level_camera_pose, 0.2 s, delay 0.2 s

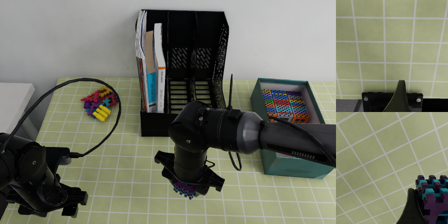R 49 528 235, 2 100 -1, 89 -2 -45, 47. L -221 538 182, -1 100 -2, 100 1 -2, 56. Camera 629, 1 76 65, 100 -1 0
R512632309502600499589498455047 L445635295499600498600501498056

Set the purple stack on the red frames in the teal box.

R528626318501600498574498433030
